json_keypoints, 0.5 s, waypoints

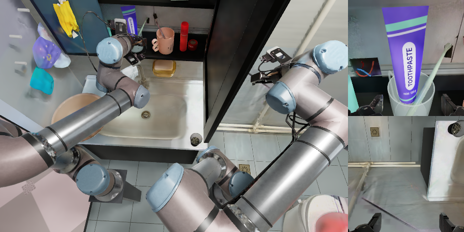R 375 -367 419, 45 2 -89, 2 100 3, 88. L 608 203 408, 85 -2 -53, -3 -100 -1, 88. Camera -97 -14 994, 46 0 -89, 5 -100 2
{"right": {"points": [320.4, -369.0, 525.6, 373.9, -420.8, 417.2, 375.8, -313.3, 420.2]}, "left": {"points": [506.1, 205.9, 470.8, 606.3, 149.3, 407.2, 610.1, 256.9, 408.4]}}

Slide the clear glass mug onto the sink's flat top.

{"left": {"points": [541.3, 205.5, 449.5, 641.6, 148.8, 386.1, 645.3, 256.3, 387.1]}}
